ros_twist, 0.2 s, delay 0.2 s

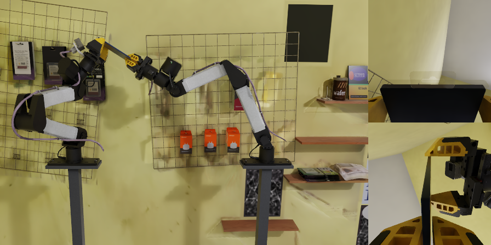R 86 181 622, 15 85 51, -30 53 -79, 5. L 102 281 679, 29 -59 76, -94 -4 33, 83. Camera -1370 -4 667, 98 -4 -21, -3 -100 1

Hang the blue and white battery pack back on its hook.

right_twist: {linear: {x: 0.000, y: 0.000, z: 0.000}, angular: {x: 0.00, y: 0.00, z: 0.00}}
right_gripper: {position: 0.000}
left_twist: {linear: {x: -0.010, y: 0.024, z: -0.038}, angular: {x: 0.01, y: 0.02, z: -0.02}}
left_gripper: {position: 0.094}
